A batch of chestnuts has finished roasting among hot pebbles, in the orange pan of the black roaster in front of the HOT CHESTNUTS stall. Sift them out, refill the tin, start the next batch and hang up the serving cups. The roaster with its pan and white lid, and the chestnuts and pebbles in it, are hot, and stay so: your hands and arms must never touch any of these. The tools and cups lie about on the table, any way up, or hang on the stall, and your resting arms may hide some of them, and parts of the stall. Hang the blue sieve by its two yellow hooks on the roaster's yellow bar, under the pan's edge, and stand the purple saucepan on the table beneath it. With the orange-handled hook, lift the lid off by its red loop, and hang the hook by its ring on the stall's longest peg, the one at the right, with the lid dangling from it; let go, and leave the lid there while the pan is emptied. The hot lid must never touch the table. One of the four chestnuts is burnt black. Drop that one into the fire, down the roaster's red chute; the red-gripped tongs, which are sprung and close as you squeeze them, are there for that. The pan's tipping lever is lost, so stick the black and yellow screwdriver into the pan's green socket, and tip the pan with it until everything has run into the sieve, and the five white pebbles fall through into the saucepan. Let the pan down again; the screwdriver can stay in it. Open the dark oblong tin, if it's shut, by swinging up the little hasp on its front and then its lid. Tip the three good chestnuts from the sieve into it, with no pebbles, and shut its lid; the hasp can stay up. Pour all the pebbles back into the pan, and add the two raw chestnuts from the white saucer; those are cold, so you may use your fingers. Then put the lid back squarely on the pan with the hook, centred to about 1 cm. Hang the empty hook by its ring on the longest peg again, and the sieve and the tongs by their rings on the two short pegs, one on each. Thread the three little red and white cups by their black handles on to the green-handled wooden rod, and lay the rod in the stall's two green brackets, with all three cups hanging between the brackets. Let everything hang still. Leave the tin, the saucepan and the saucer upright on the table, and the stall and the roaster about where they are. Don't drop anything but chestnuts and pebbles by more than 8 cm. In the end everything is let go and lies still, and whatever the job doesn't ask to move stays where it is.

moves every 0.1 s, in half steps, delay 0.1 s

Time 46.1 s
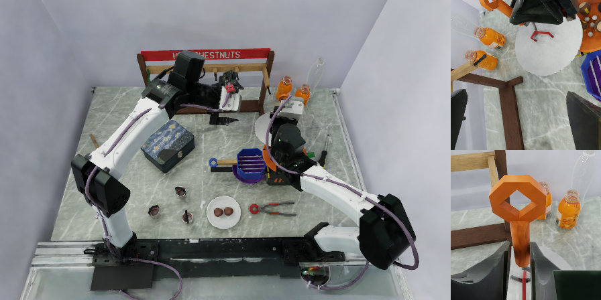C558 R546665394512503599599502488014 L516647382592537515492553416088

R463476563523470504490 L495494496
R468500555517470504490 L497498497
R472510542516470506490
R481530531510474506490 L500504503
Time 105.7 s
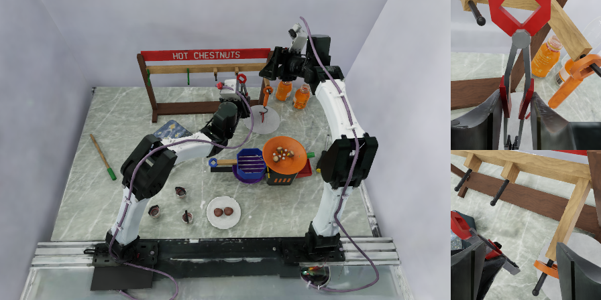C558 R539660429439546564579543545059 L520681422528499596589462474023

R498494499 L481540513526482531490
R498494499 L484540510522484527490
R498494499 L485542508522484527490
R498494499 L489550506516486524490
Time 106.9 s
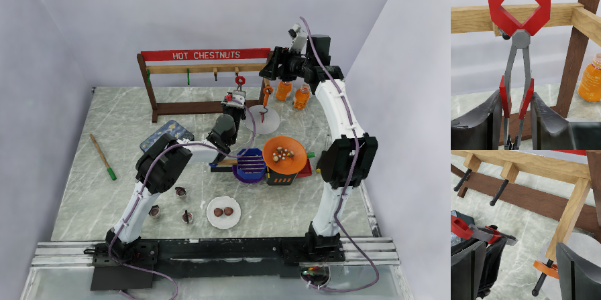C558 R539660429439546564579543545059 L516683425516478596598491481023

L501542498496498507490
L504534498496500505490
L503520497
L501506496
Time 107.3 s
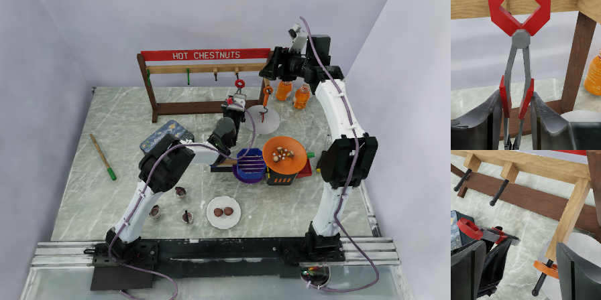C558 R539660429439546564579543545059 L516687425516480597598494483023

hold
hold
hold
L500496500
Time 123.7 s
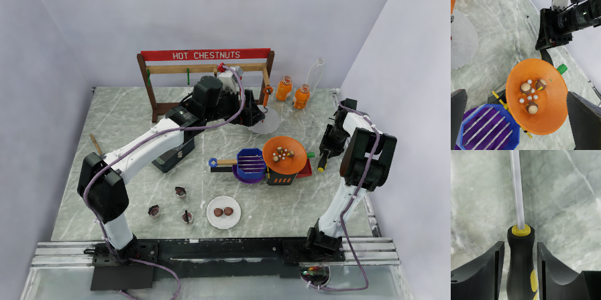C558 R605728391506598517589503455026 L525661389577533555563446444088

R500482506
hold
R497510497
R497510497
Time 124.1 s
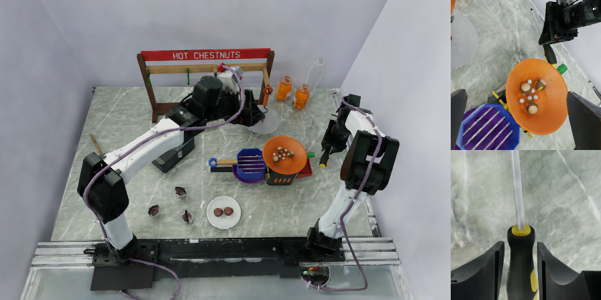C558 R605724392507598521589504455026 L525661389577533555563446444088

R497510497
R497510497
R497510497
R497510497
R498510499
R498510499
R498510499
R500506494496494499490
R501502493496488499490
R501492490495478496490
R501486487495470496490
R503476484495460493490
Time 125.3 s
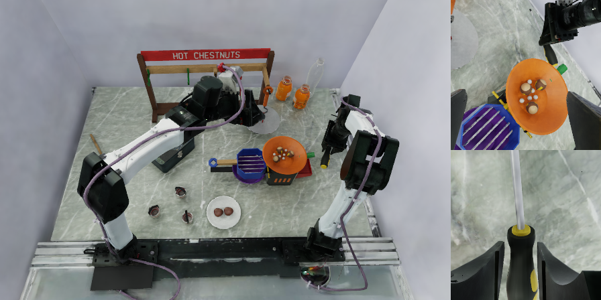C558 R605725392506598520592502460026 L525661389577533555563446444088

R503466481495454493490
R506456481497448492490
R506444481498444490490
R509436484502442489490
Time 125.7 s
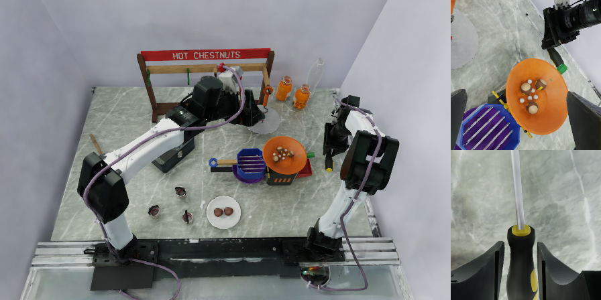C558 R605725388504599515598499481026 L525661389577533555563446444088

R509430487505442488490
R511430488505442488490
R510434485502442489490
R510436485501442490490
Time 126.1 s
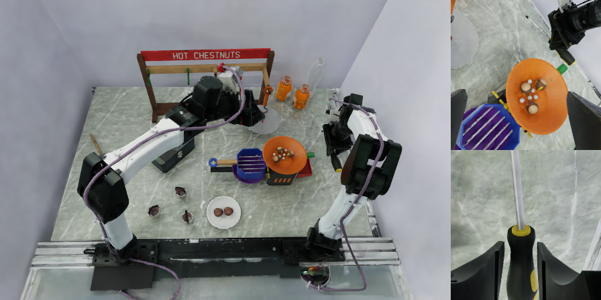C558 R606719385504599515600495508026 L525661389577533555563446444088

R509434487502442489490
R509434487502442489490
R507432485504442490490
R507432485504442490490
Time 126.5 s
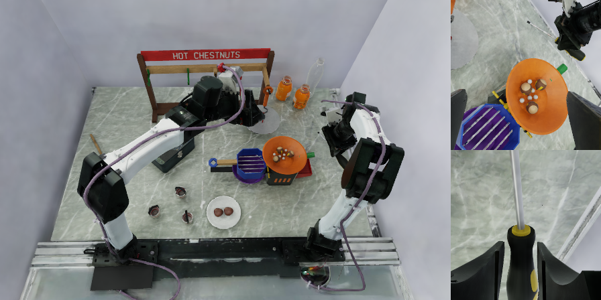C558 R607715381504599514594492534026 L525661389577533555563446444088

R507434485504442490490
R509436484501442490490
R506436484501440490490
R506436484501440490490
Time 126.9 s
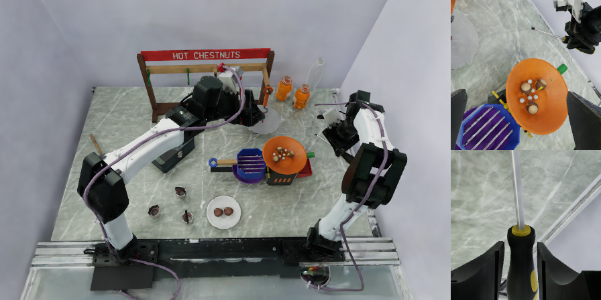C558 R608709378504599513581489558026 L525661389577533555563446444088

R506438481501440490490
R504438480501442490490
R504438480502442491490
R504438480502442491490
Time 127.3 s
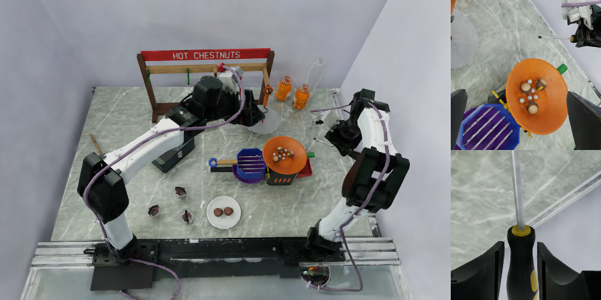C558 R610704375504599512561488578026 L525661389577533555563446444088

R503438481501440490490
R501438480501440490490
R501440480501440490490
R501442477499442492490
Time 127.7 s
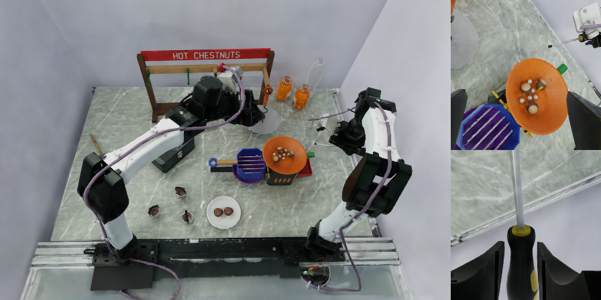C558 R612699372504599512537487592026 L525661389577533555563446444088

R503442476499442492490
R500444479499446492490
R497450479501452493490
R489460482501464496490
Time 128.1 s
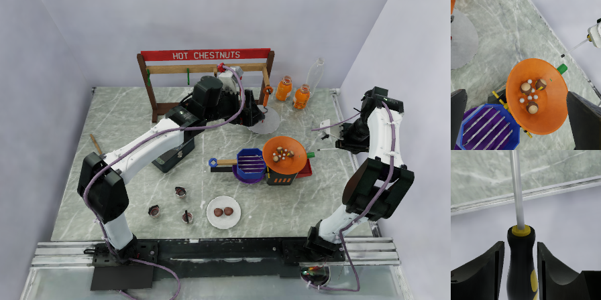C558 R614694369505599511512488599026 L525661389577533555563446444088

R483472486503476497490
R479478490503486497490
R484480491503492500490
R487484491
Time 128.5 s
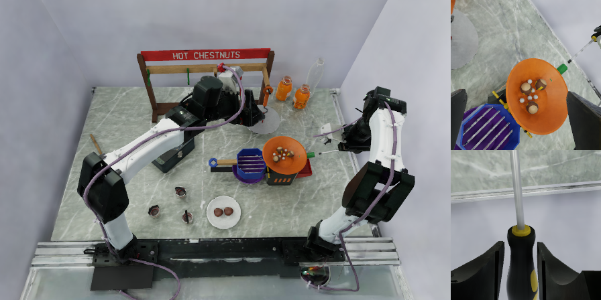C558 R614692368505599512500488599026 L525661389577533555563446444088

R488486489
R489486491
R489488491
R489486491
R490486494
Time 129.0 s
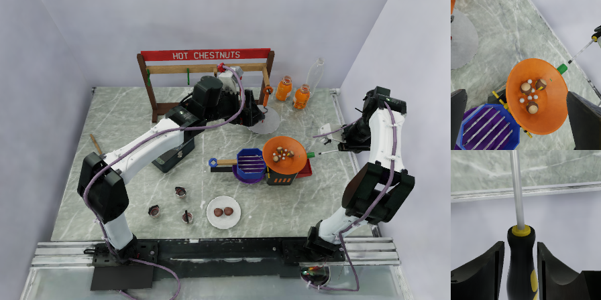C558 R613691368505599512499488599026 L525661389577533555563446444088

R491488495
R494494498
hold
hold
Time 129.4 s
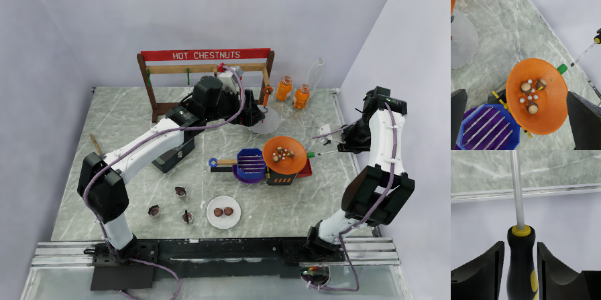C558 R612690367505599512499488599026 L525661389577533555563446444088

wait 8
L502514504495502496500
L505526507490502494500
L512548513481502489500
L518570519473504485500
L522592527465504480500
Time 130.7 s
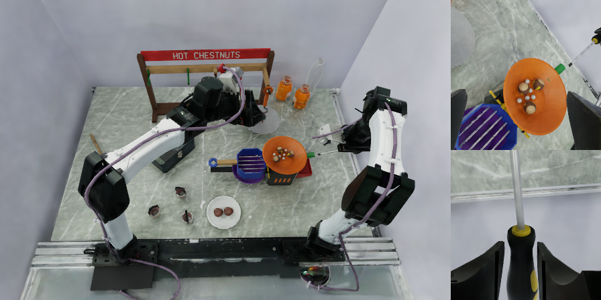C558 R612690367504599512499488599026 L526663389578533553561443446088

L522600530460504476500
L520574523469504475500
L521564518470506474500
L524558518470506471500
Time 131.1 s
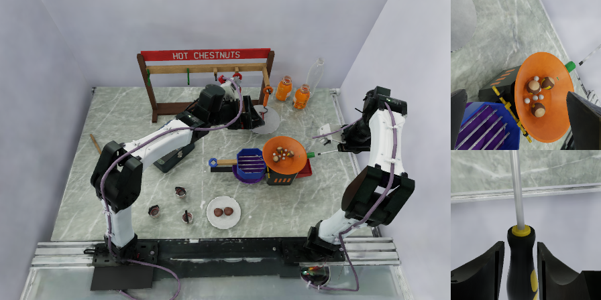C558 R612690367505599512499488599026 L528680393580538547558430458088

L522546517474506472500
L520558517471506475500
L515556513473506476500
L514546512477506477500
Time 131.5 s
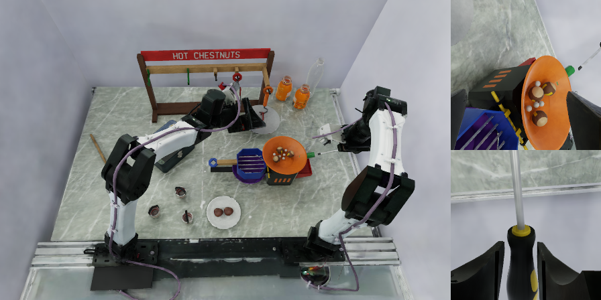C558 R612690367505599512499488599026 L531690397584536541550420468088

L511538509480504480500
L506526505485504484500
L505520504488504487500
L503518503489504488500
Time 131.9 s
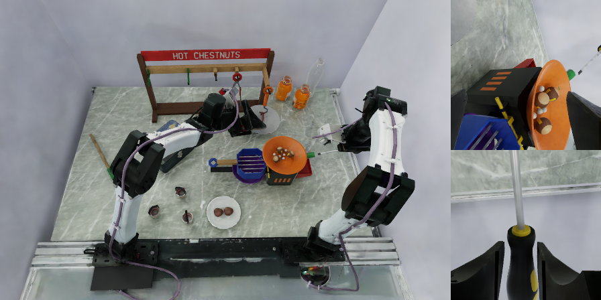C558 R612690367505599512499488599026 L533696398587533537544413476088

L502522504489504488500
L500524506489504491500
L500524506489504491500
L500522506489504491500
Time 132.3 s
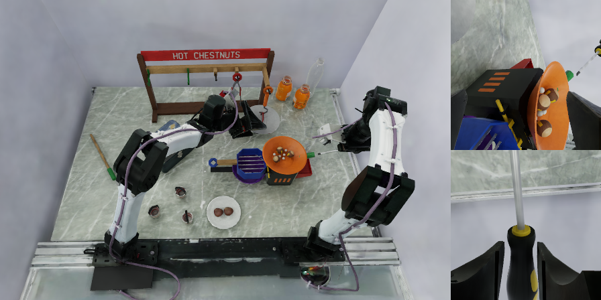C558 R612690367505599513499488599026 L534699399588532536541411479088

L500516506492502491500
L500508506494502492500
L499500504498502493500
L497498503500502494500
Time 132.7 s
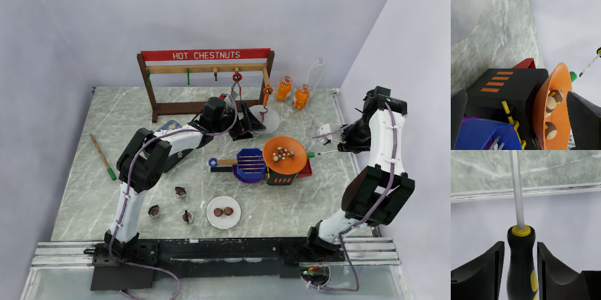C558 R612690367505599513499488599026 L534702399588532534540410483088

L497498503500502494500
L497500503
L497500503
L497502503
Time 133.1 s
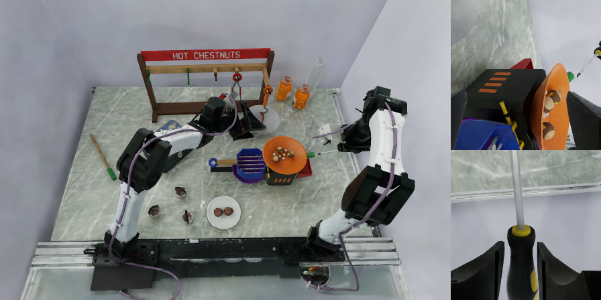C558 R612690367505599513499488599026 L534701399589531534538409483088

L496504502
hold
hold
L500502497
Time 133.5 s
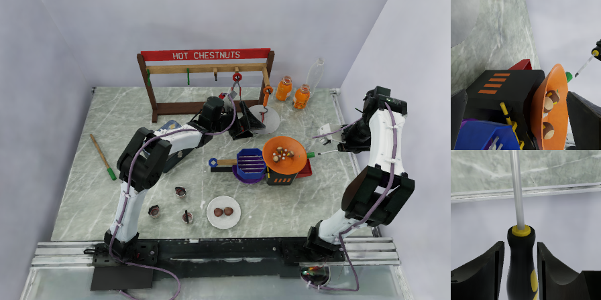C558 R612690367505599513499488599026 L534701400589530534537409483088

L500504497
L500504497
R499504502501504498490 L500504497
R499508502503506497490 L500504497
R499512502503508497490
R496518499503510497490
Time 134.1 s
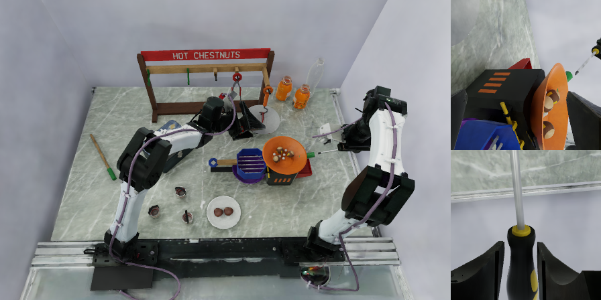C558 R612690368505599514499486599026 L534702400589530533537409483088

R494516495500508497490
R495512490500506497490
R497504492
R498504490
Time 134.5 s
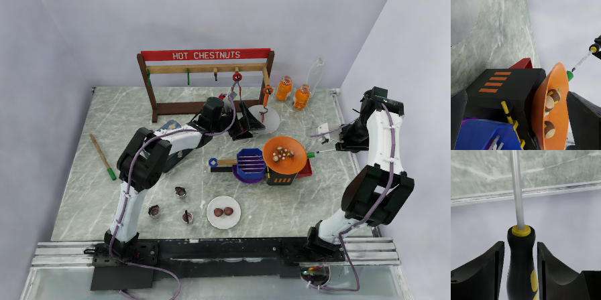C558 R612691369506599514502486599026 L534702400589530533537409483088

R496504489
R496504489
R496502489
R498496493
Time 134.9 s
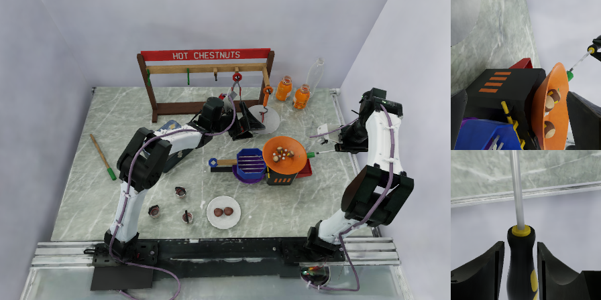C558 R612692368506599513503486599026 L534702400589530533537409483088

R500494497
hold
hold
hold
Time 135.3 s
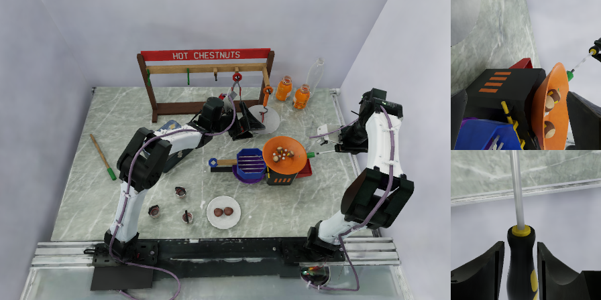C558 R612691367507599514503485599026 L534702400589530533537409483088

hold
R497504500
R492506501
R489508501
R487508499
R489506498
R490504499
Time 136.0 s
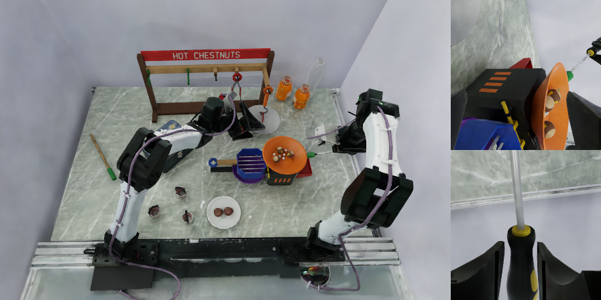C558 R609693367507599513502486599026 L534702400589530533537409483088

R490502499
R489502501
R490502499
R489502498
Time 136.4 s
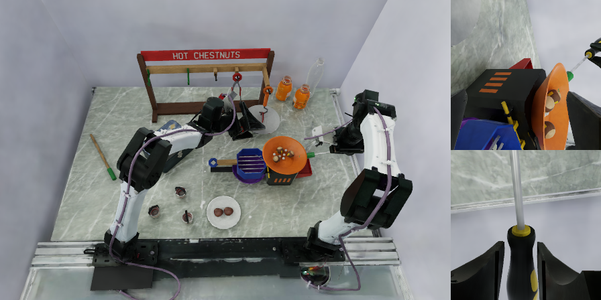C558 R608693367508599514502486599026 L534702400589530534537409483088

R490504499
R490504499
R492506501
R492506501
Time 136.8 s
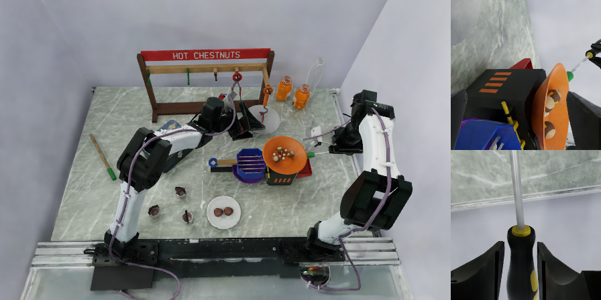C558 R608693367509599514503485599026 L534702400589530534537409483088

R492506501
R492506501
R492506501
R492506501
R492504501
R494500500
